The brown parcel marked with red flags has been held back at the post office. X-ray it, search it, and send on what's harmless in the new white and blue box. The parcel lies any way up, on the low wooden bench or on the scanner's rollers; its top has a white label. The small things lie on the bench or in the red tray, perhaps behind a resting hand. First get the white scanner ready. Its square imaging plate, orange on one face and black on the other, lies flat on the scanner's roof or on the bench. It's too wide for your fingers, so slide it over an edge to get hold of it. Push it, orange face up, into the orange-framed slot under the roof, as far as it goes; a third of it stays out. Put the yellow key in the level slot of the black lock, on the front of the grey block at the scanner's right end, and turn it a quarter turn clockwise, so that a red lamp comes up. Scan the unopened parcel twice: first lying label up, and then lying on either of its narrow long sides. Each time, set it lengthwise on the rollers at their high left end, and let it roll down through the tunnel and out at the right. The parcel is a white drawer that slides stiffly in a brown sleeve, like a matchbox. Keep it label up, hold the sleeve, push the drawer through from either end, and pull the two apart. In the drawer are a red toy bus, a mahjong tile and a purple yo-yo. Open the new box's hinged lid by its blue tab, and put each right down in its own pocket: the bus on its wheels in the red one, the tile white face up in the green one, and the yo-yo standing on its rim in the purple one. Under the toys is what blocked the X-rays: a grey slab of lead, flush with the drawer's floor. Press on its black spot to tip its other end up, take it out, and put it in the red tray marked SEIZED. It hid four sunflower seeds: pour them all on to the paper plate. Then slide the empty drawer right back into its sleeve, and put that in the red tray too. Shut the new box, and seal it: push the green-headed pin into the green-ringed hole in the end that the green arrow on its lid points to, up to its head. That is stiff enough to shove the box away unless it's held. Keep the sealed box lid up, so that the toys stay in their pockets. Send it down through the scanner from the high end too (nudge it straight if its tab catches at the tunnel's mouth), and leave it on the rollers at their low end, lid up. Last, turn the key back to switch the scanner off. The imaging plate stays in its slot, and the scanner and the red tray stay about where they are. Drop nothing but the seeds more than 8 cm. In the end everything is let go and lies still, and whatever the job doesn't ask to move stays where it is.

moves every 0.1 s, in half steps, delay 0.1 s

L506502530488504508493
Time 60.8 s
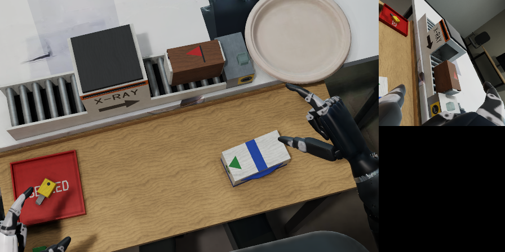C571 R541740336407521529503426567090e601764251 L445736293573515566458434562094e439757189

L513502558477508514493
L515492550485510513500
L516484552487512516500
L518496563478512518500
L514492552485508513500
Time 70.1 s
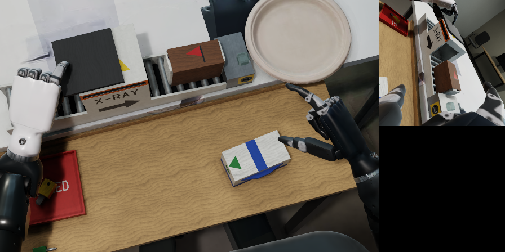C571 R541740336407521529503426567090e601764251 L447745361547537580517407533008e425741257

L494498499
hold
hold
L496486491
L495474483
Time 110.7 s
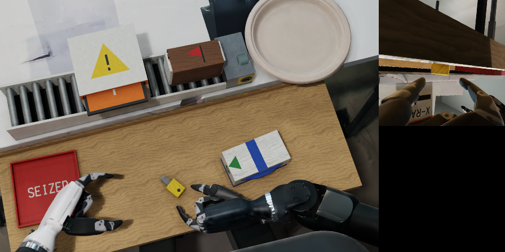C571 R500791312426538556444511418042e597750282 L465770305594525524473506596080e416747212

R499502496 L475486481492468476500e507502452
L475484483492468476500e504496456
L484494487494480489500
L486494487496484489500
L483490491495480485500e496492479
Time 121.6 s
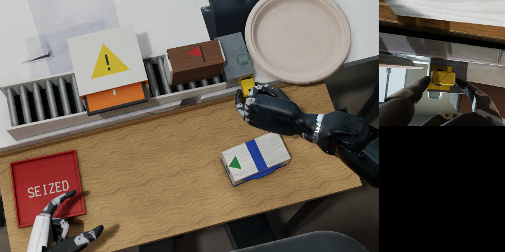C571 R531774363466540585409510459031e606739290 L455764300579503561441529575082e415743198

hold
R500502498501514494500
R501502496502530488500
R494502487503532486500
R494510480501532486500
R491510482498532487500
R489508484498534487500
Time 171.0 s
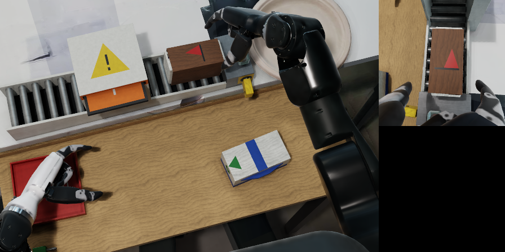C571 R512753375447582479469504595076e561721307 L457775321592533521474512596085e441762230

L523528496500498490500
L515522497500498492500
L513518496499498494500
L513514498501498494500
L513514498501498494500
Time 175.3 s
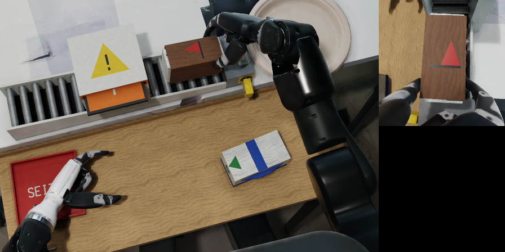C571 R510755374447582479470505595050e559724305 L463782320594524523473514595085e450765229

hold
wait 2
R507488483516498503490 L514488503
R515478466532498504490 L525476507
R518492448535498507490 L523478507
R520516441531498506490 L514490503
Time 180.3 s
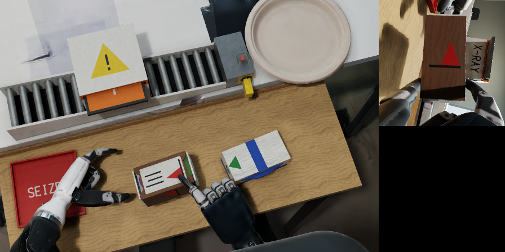C571 R499772314430524568477403510050e571770235 L468780321594524523473515595085e456767231

L527496507
L529494508
L527494509
L527494509
L533494508e532502512
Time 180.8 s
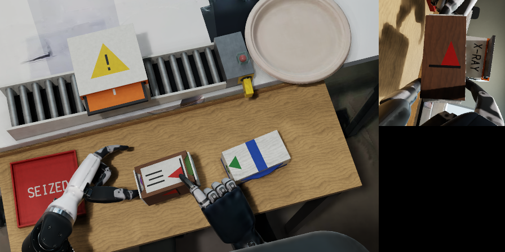C571 R499772314431524569477403510050e571770235 L473779323594525523472516595085e461767232

R496500497 L537492507e536502513
R493498495 L543488508
R493498495 L541490508
R496500497 L504496499
L471502490
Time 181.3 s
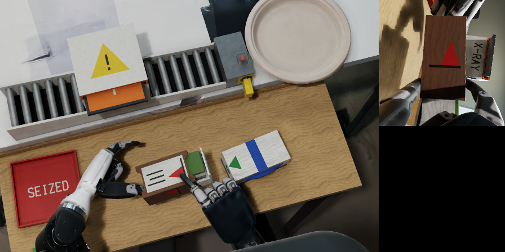C571 R499772314431524568477403510050e571770235 L479778324594524523473516595085e464767234

L450506484
R503500505 L440510482
R507500507 L459500482499498504500
R505500505 L479490484
R504500503 L499474465498496510500
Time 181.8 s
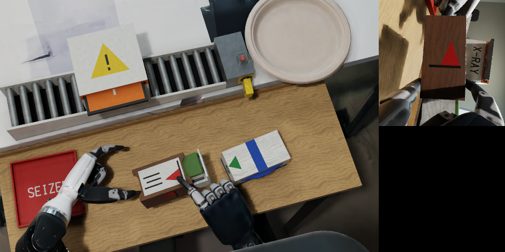C571 R498772313430524567477403510050e571770235 L470777321594525522474514595085e460767231

L511464445497494514500
L528462450499494514500
L541468467500496512500
L536480484501500506500
L517490495e520502502
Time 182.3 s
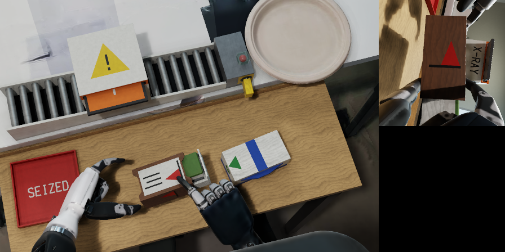C571 R498771313430524567477403510050e571770235 L474770313590535526468512594085e463768226

Le512500502
hold
hold
hold
L510506500
L518508501
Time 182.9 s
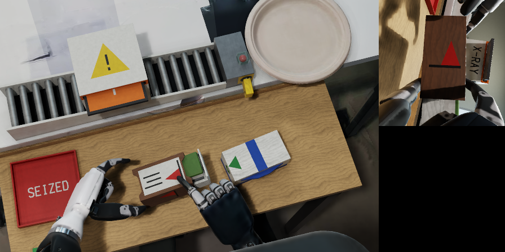C571 R498771313430524567477403510050e571770235 L476769313590535526468512594085e466769226

L522508502
L518508501500498500500e538502503
L516506501e542500506
L518504501
L516506503
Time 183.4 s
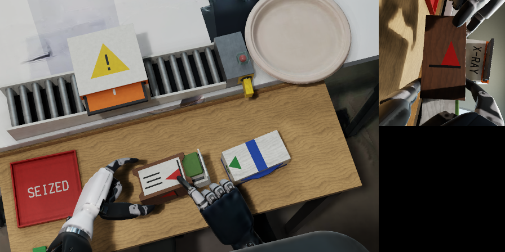C571 R498771313430524567477403510050e571770235 L480770313590535527467511594085e471769226

L512508502
L508504502
L504502501
L502502500500500500460
L500502500500500500460
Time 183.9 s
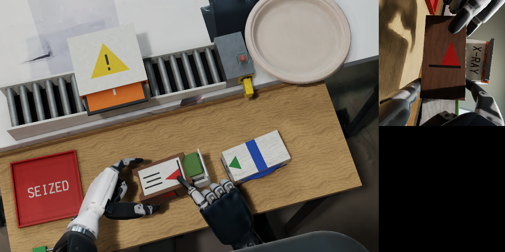C571 R498771313430524567477403510050e571770235 L482771313590535527468512594078e473769227

L500500500500500500460
L500500500500500500460
L500500500500500500460
L500500500500500500460e509500504
hold
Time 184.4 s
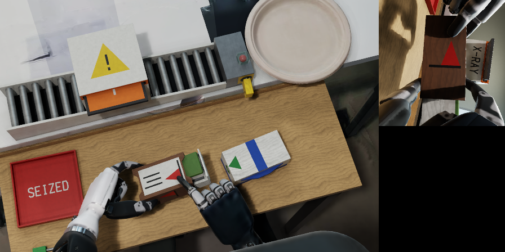C571 R498771313430524567477403510050e571770235 L482771313590535527468512594064e474769227

hold
hold
hold
R498500500500500500530
R498500500500500500530
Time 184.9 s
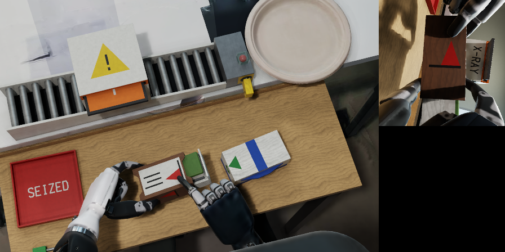C571 R498771313430524567477403510050e571770235 L482771313590535527467512594064e474769227

R500500500500500500520
R500504500498500500505
hold
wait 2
R515496485
R532492470
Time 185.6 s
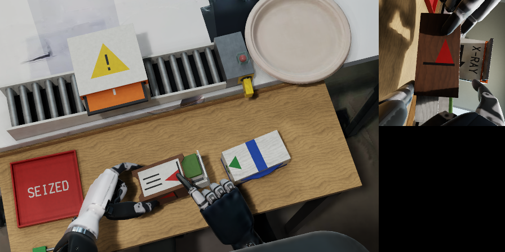C571 R498770313430524567477403510068e572770233 L482772313590535526467513594064e475769226

R544488460
R547492456 L498504502
R525506474483498493500 L487520493502488509490
R507522497469496484500 L478534486505476515490
R497520507465496483500 L478540479505472517490
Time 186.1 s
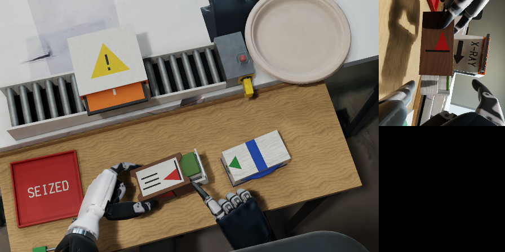C571 R505769308431533564473406519068e578769227 L479775313585540534459509591064e478769223

R496514511466498485500 L484542477505472515490
R493512513466498485500 L484542477505474515490e566492452
R489510514466496485500 L486542479505474515490e562488455
R489506516466496485505 L494540487503484507490
R488500520468498486505 L500538490502494502490
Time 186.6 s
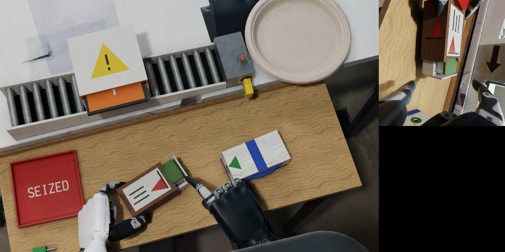C571 R503775310437562546458422547069e577769229 L473786308570549553440499580064e489768213

R486500522468498488500 L505520497
R486498522468498488500e479500557 L504506501
R483498523468498486500e477498565 Le487502493
R485498526470498486500 Le485502493
R481496525470496488500
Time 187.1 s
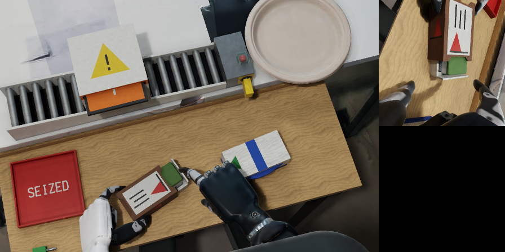C571 R501779314447582523448448567071e571769240 L474788308569548553440498580064e489767211

R483498525468496488500
R481498527468496486500
R481500527468498486500
R479498526470496486500
R479498524470496486500
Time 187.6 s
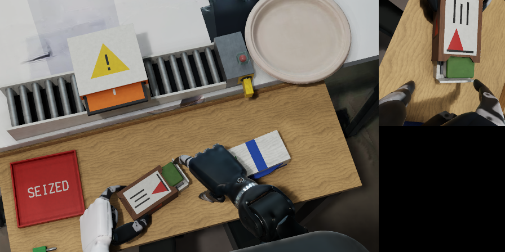C571 R500782318458591498442475577071e564766254 L474788308569548553440498580064e489768210

R486492522483498493500e465478544
R486492520485498493500e468480537
R486502510481496492500
R488504512480496490500
R491498513487498493500
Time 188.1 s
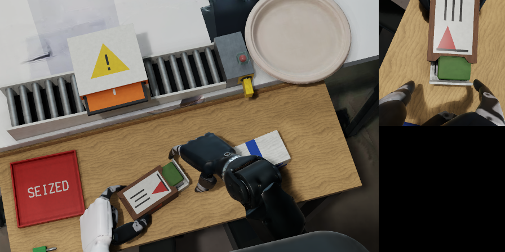C571 R497784321467592478439498579071e557760266 L474788308570548553440498580064e488768210

R491498513487500493500
R490502510481500492500
R490500510483498493500
R492494509493498497500
R497494506
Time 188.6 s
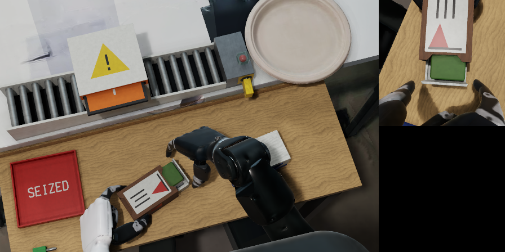C571 R496784324473591468439510578071e554756273 L474788308570548553440498580064e488768210

hold
hold
hold
R496518491
R491534484498500502500
R487538483
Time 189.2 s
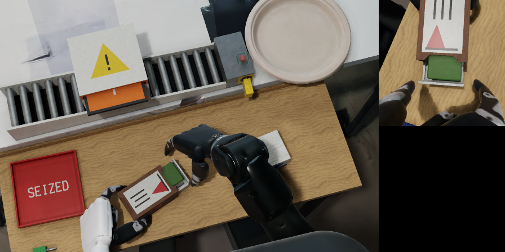C571 R495785324472590468439509579071e553756273 L474788308570548553440498580064e488768210

R490540480
R493526484
R498512489
R501504496500500498460
R500504498500500498460
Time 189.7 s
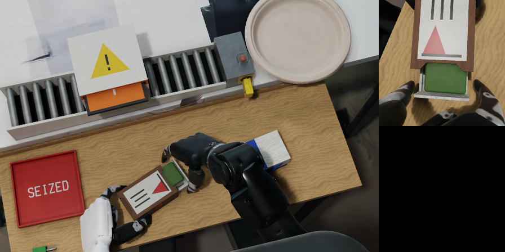C571 R494790321471590466440510579065e553757270 L474788308569548554440498580064e488768210

R498504498500500500460
R498502498500498500460
R498502498500500500460
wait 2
R502502500 L498500498
R504502501 L496500497
R507502503 L494500497
R513502509 L491500494
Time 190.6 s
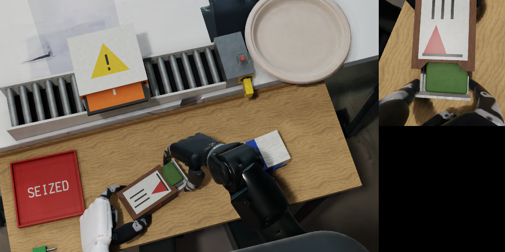C571 R494790321471590466440510579058e553757270 L474788308570548554440498580064e488768210

R518502512 L485502491
R522502514 L484500489
R529502518 L480502486
R534500525 L474504485
R543502531 L467504481
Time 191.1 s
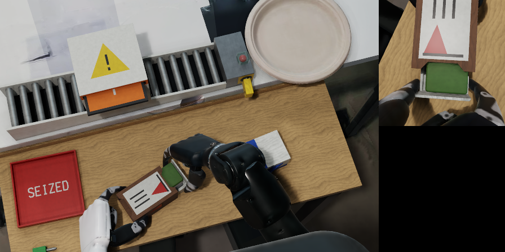C571 R494791321470588464437510577058e554757271 L474787307572545553441498581064e486768209

R550504536503504494490 L461506478497496506490
R557502542503504493490 L454508477497494506490
R566502549505508493490 L446510473495492505490
R565502551505508493490 L444510475495492507490
R557502542503506494490 L449506478497492506490
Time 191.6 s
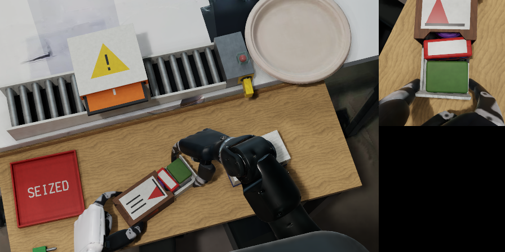C571 R501791326470589465438509578058e557757273 L470787304572546551443499582064e484768207

R538502526 L466504485499494504490
R519502516501488496490 L477504492
R506502511501474496490 L484502497
R504502513500468498490e525470552 L492502498
R499498516500468498490e524466556 L492502498
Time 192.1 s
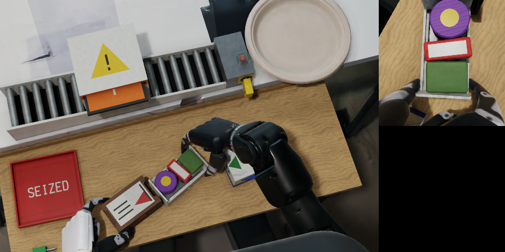C571 R503791329475589463429509570058e561754278 L466788302570548553441498581064e482768206

R505498517501468496490 L492502498
R501498516503468496490 L494500499
R499498514503466496490
R498500512501466496490e502448555
R498498510501468496490e500442555
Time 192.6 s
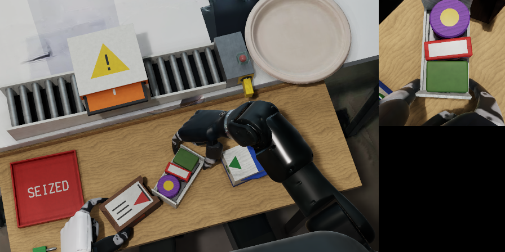C571 R501791330486590458412508547058e563746289 L465788302570548553440498580064e482768206

R502498511501468496490
R504498511501482494490
R508498510501494494490
R507498507
R507500505
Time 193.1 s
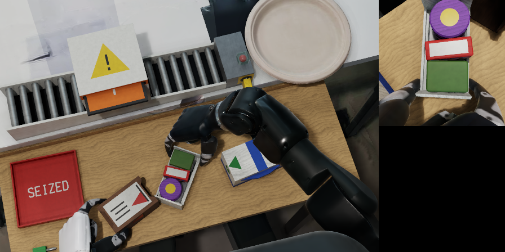C571 R500791331493590456405508531058e562737297 L465788302569548554440498580064e482768205

R507500505
R507500505
R506500503
R506502501
R506502501
R504500501
R504500503
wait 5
R502502500500502500524 L486500487
R502500500500502500524 L472500476500502500490
R502500500500500500518 L475502481498502500524
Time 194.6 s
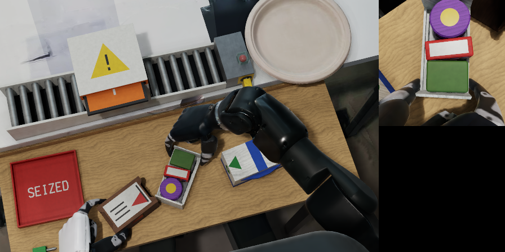C571 R501791331496590457405510531068e562737297 L463788300570547553440498580064e481768205

R492496498499500504505 L486502489498502502524
R488494498 L498500498500502500519
R490494498 L500500498500500500505
R492496498
R494498499
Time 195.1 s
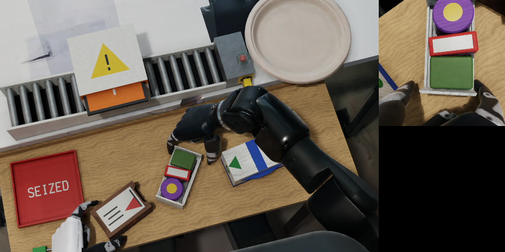C571 R501792331496590457406510531071e562737297 L462788299570548553441498580076e478768203

hold
L491486494
L484472489
R499470506e521484516 L478466486
R502442513502500502500e530474524 L478468486
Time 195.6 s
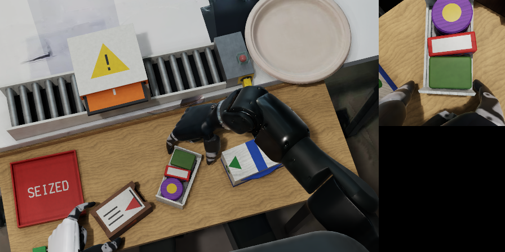C571 R500791329494589454405510530071e564737298 L459784297570548553441498581076e478768203

R510446524506502501500 L485480491e505500507
R517456516516508511500 L493490497e514502511
R514462492522510523500
R523480474523512529496
R535498468519514528500e597556450
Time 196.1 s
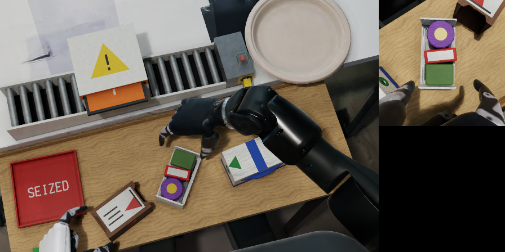C571 R498776330478593469407489534071e574740295 L457782295570548553440499580076e477768203

R538510462517514528500e593554441
R542510463519514526500
R546516462519516526495
R545518456517514528495 Le513500509
R550524455515516527495 Le513500509
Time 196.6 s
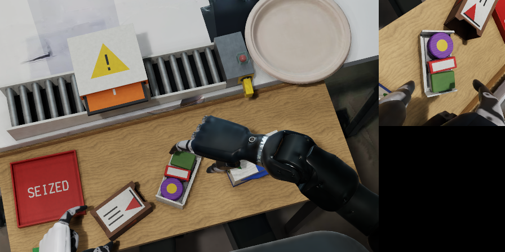C571 R503774323450586491418457538068e592752280 L457782295570549552441499581076e478768204

R554528453515516527500
R560532453513516527500e569528397
R564536455513518527500e568518401
R576540466514520525494
R579544468512518525494
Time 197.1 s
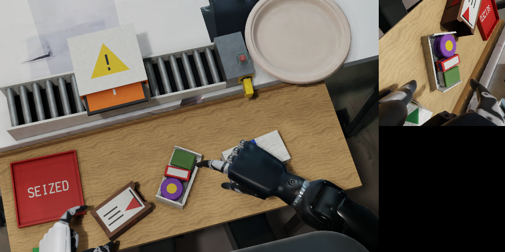C571 R514774315427567513441428538061e605759260 L457781296570548553440499580077e479768204

R583544483510520520500
R578538497507518516500e544488462
R563532500506514511500e541482486
R542524502504508503500
R535514511504508501500
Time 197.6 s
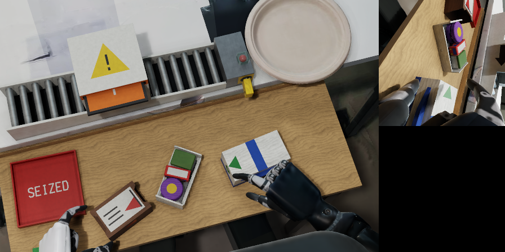C571 R528780314420553528458417537058e613759249 L457781296570548553440499580077e479768205

R530508514503508505500
R528510512503506505500e520484514
R525508509504504503500e522482521
R524508511504504499500
R523500519504506499500
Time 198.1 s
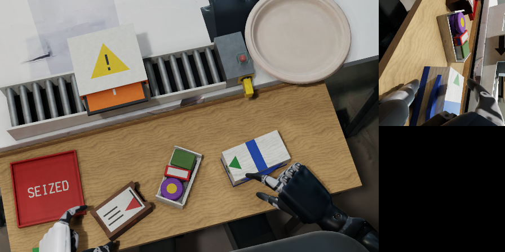C571 R533782315419549532464415538058e616757250 L457781296570548553440499580077e479768205

R520502514502504500500
R520502512504504503500e513488519
R516504511e514486521
R510504510
R508498510
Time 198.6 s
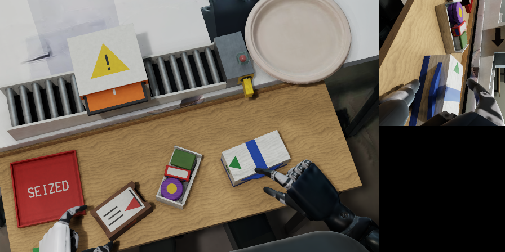C571 R537782318419546535467413537058e618756252 L457781296570548553440499580077e479768205

R505498505
R503500505
R503500505
R503500505
hold
hold
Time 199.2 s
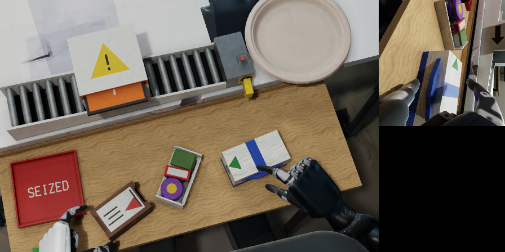C571 R537781318419546536467413537058e618755253 L457781296570548553440499580077e479768205

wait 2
R493502513
R486504528
R484500528
R482494519
R486480511
R486466511e512484525
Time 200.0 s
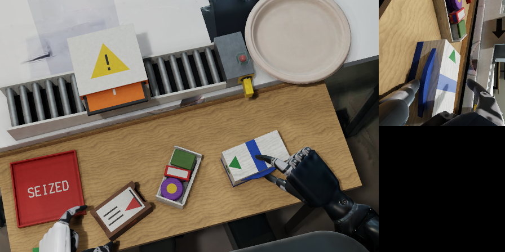C571 R536782324420547536466414537058e616755257 L457781296570548553440499580077e479768205

R487458514e515480527
R492454523
R490458529
R488462530
R485466534
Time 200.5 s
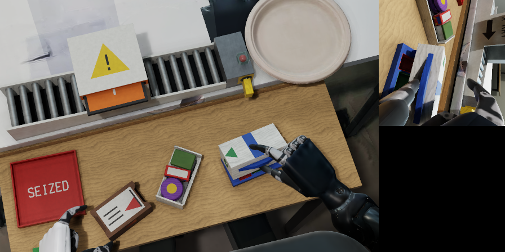C571 R533773328419547535466414538058e617752263 L457781296570548553440499580077e479768205

R483470537
R482476541
R479478543
R478486543
R476494542
